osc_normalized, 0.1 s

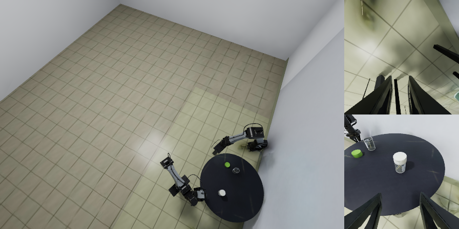R 195 -199 528, 54 70 -46, 79 -61 1, 60. L 226 522 312, 11 -14 -98, 88 -45 16, 27. Camera 40 -434 2056, -36 30 -88, 65 76 0

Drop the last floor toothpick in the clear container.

[0.000, 0.000, 0.000, 0.000, 0.000, 0.000, -0.23, -0.006, 0.038, -0.050, 0.030, -0.010, -0.012, 0.34]
